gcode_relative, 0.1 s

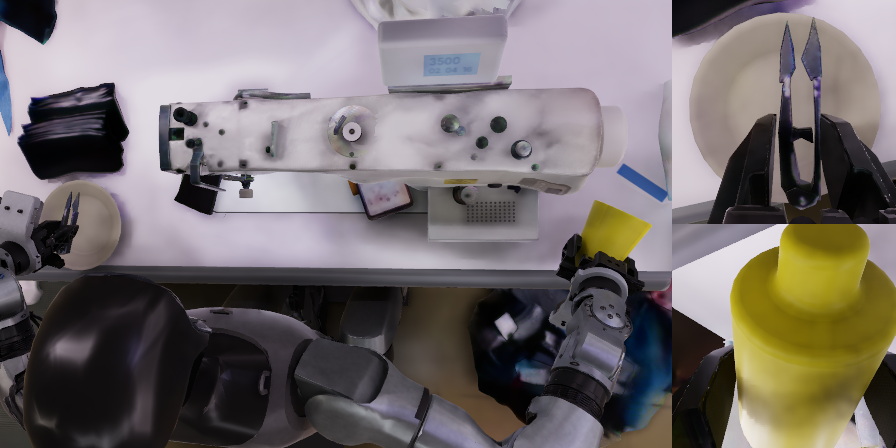R 133 -454 62, 48 -25 -84, 41 91 -4, 61. L 135 350 67, 39 -9 -92, -21 -98 1, 23. Camera 161 -207 863, -1 15 -99, 3 -99 -15

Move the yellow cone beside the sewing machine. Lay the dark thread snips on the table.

T1 G91 G1 X-15.2 Y1.8 Z5.1 A3.9 B-0.6 C-6.3 S20.4
T2 G91 G1 X5.6 Y-14.1 Z-0.4 A0.0 B0.0 C0.0 S0.0
